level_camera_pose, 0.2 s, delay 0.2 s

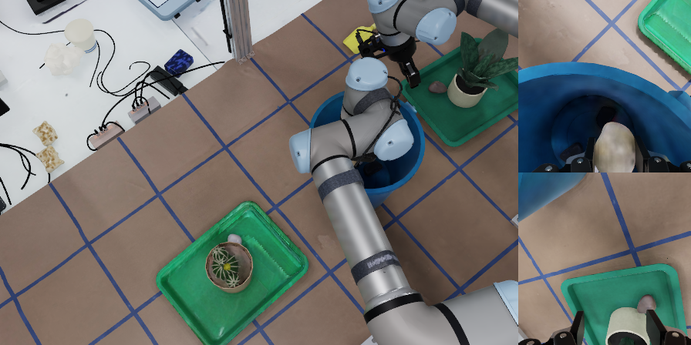R 344 1235 771, 36 93 -9, -25 19 95, 59. L 165 1189 510, -1 99 -16, -99 1 12, 37. Camera 1454, -4 93 38, 100 4 0
R586809443536593491475519595059 L541797378499599484401501512037

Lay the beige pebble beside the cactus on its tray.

R577792432531595491443526578058 L531780366499599488401501512000
